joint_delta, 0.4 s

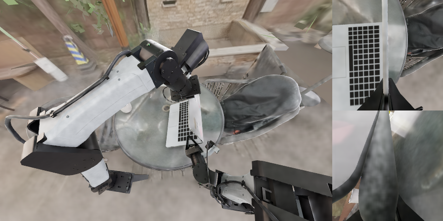R joints 73 106 12 75 55 81, 220 -72 80, 95 27 -19, -5 -46 -89, 15. L joints -48 115 127 -67 -2 -52, 341 -50 279, 41 -40 -82, -1 -90 43, 4. Camera 59 3 575, 55 12 -82, 10 -99 -7

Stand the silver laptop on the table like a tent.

R483472510465487458485 L579336186742621498496
